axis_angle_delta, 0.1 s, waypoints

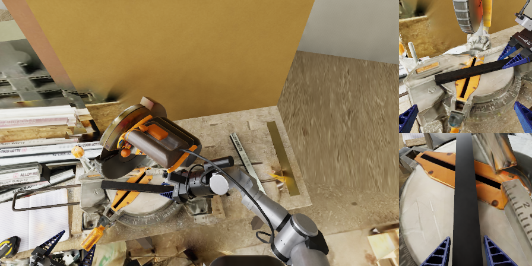R 452 199 106, 8 84 -53, 100 -10 0, 37. L 243 416 269, 90 -37 -25, -38 -92 0, 103. Camera 67 56 1196, 50 0 -87, -1 -100 -1

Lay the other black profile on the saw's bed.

right position: 0.0 -0.1 -0.2; rotation: -0.48 0.35 -0.80 0.1; gripper: 3.7
